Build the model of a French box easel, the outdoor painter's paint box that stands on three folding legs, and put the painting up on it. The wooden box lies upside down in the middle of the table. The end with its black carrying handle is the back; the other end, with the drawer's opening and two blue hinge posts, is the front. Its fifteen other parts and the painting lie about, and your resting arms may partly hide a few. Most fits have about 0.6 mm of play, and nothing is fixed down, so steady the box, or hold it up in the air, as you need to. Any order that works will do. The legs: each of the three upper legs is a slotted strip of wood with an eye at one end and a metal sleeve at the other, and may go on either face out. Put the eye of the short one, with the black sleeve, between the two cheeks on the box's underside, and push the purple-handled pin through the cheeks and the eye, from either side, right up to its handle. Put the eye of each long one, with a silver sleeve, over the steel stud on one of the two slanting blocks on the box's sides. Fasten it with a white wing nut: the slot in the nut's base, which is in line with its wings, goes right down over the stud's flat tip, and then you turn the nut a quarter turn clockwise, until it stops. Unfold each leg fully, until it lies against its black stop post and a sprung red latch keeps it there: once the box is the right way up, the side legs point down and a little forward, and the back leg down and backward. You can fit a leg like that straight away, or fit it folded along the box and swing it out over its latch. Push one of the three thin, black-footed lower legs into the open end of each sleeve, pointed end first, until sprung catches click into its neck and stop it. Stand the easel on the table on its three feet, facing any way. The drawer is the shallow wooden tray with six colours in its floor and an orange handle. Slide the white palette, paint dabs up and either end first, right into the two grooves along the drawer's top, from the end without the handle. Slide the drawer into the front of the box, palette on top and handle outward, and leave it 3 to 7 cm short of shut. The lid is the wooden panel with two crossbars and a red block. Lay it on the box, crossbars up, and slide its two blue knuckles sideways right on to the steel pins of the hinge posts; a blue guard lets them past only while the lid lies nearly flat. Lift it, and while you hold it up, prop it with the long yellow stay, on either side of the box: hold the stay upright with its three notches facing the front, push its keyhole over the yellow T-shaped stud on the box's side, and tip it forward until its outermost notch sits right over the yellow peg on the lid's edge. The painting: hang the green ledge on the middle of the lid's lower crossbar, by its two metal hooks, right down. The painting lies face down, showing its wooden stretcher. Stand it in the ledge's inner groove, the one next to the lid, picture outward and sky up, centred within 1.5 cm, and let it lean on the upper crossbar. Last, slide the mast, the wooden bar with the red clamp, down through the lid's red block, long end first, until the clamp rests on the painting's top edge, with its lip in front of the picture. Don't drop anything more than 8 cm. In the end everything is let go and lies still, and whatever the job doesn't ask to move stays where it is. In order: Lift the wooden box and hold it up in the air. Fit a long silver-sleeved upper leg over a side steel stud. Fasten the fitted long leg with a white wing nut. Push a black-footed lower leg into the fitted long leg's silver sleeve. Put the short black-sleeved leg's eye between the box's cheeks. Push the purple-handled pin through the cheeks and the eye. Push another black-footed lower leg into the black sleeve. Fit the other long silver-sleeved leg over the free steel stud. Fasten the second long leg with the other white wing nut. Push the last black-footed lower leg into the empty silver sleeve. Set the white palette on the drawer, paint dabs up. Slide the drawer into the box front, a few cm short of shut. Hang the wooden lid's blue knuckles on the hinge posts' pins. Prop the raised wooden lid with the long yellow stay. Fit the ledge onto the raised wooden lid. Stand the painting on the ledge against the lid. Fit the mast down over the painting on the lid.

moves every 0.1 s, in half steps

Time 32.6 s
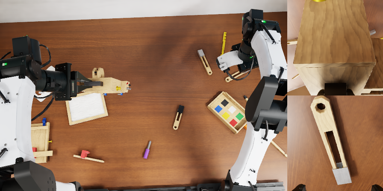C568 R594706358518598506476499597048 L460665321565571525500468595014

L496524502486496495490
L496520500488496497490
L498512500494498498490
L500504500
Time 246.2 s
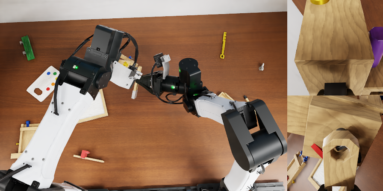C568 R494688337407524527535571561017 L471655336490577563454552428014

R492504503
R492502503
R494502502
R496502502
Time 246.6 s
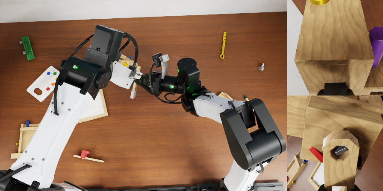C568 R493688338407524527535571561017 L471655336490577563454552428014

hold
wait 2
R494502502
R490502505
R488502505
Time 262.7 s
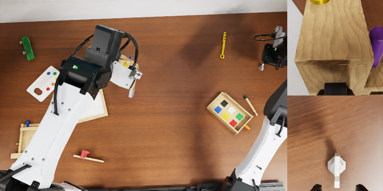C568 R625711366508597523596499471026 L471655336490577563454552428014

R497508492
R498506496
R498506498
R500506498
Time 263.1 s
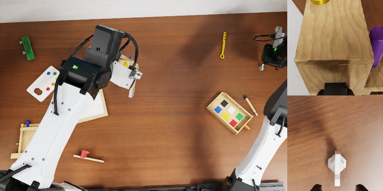C568 R624711366507597522596499471026 L471655336490577563454552428014

R500504500
R500504500
R500504500
R500504502
R500504502
hold
R502504502
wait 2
R502518502498500502500
R502530502494498502500
R502536502492498505500
R502534502494498504500
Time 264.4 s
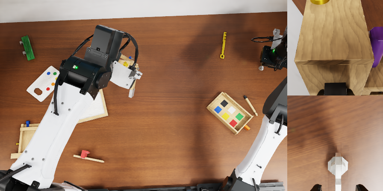C568 R624715366506598518596500472026 L471655336490577563454552428014

R502520504
R502512506
R502512504
R502514504
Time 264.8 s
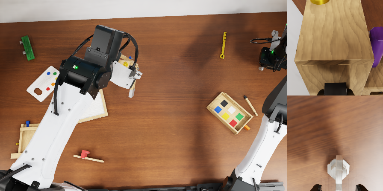C568 R624717365505598517596500472026 L471655336490577563454552428014

R502520504
R500528502
R500526500
R498524496
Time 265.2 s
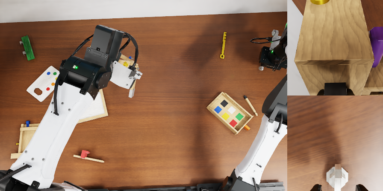C568 R625717367506598519596500472026 L471655336490577563454552428014

R497524492
R497524492
R496524494
R498524494
R498518494
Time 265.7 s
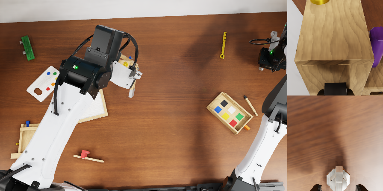C568 R624720366505598518596500472026 L471655336490577563454552428014

R498510496
hold
hold
hold
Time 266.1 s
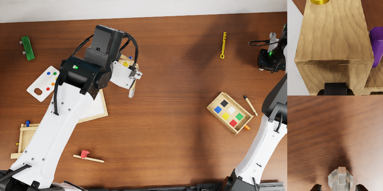C568 R624721366504598517596501472026 L471655336490577563454552428014

hold
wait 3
R500498500500500500474
R500498500500500500474
R500498500500500500492
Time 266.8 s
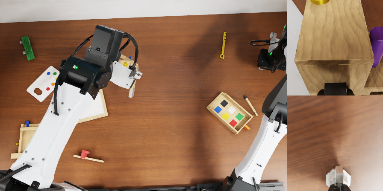C568 R624721366504598518596501472004 L471655336490577563454552428014

hold
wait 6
R500476500
R500452500
R482442529512488499497
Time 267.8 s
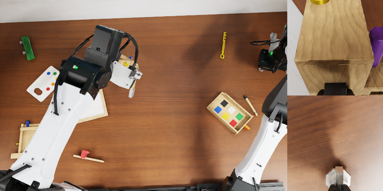C568 R624718364503599515596501473004 L471655336490577563454552428014

R464446559524476498497
R462458551522476500497
R444456558526468500497
R431454565530462502497
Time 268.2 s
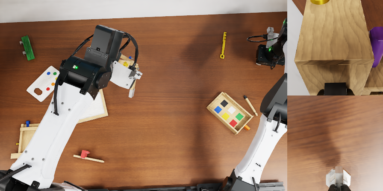C568 R620717371501597524599504483004 L471655336490577563454552428014

R418454562532456502497
R410446559534454501497
R408436555536452501497
R408432553538452501497
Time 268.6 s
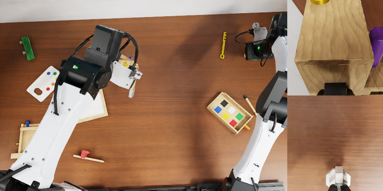C568 R608716380493593537600505506004 L471655336490577563454552428014

R407432547538452501497
R405436541536452501497
R402436535536452501497
R400436532536452499497
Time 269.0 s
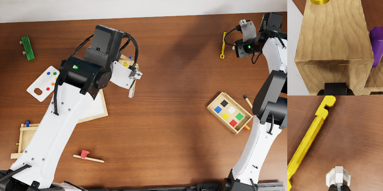C568 R596714386483586549596503528004 L471655336490577563454552428014

R400432526538452499497
R400430524538452499497
R399430518538454499497
R399430514538454499497
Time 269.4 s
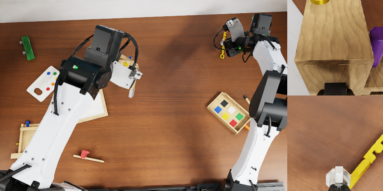C568 R582711390472577557587496548004 L471655336490577563454552428014

R398430506538454499497
R398430502538454499497
R397428496540454499497
R399428494540454499497
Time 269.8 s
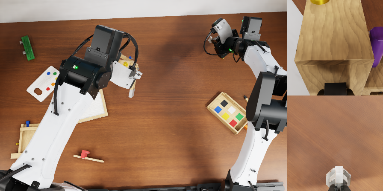C568 R569707390460567563575485564004 L471655336490577563454552428014

R399428486540454497497
R398430482540454497497
R400428476540454497497
R402428473542454499497
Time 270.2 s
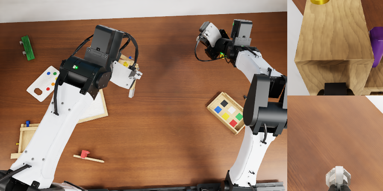C568 R556703388448557564560471575004 L471655336490577563454552428014

R403430467542456499497
R405432461542456499497
R404432455542456499497
R406432451542456499497
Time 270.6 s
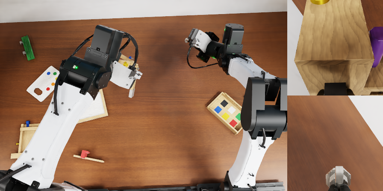C568 R543699383436545562544455578004 L471655336490577563454552428014

R408434447542456497497
R411434443542458497497
R413436438544458499497
R417436434544458499497
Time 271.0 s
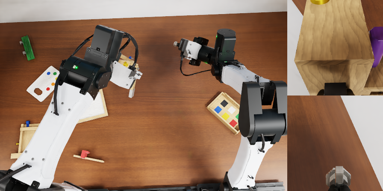C568 R531694376425535557528439574004 L471655336490577563454552428014

R418440430542458499497
R420442426544458501497
R424442422544460501497
R428444417542460501497
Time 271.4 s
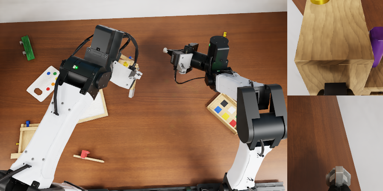C568 R521690365416525548514425564004 L471655336490577563454552428014

R429446415544460501497
R431446413546462501497
R451456434532472502497
R457460437528474502497
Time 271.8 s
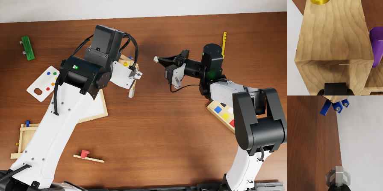C568 R512687355409517537504414551004 L471655336490577563454552428014

R461460441530476502497
R459460437530476502497
R466462452522480502497
R471464458520484502497
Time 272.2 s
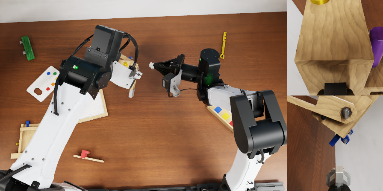C568 R508686348406514531500409542004 L471655336490577563454552428014

R473464462520486502497
R471466460518486503497
R473466464516486503497
R475468468516488503497
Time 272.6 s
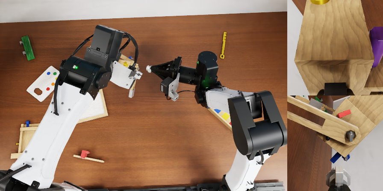C568 R506685345404512527499407536004 L471655336490577563454552428014

R478468470516488503497
R478470470514488503497
R480468469514490503497
R482470471512490503497
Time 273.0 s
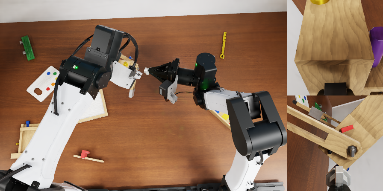C568 R504685342403511524498405532004 L471655336490577563454552428014

R484470477510492503497
R487470483508494503497
R489472483508496503497
R489472485506496504497
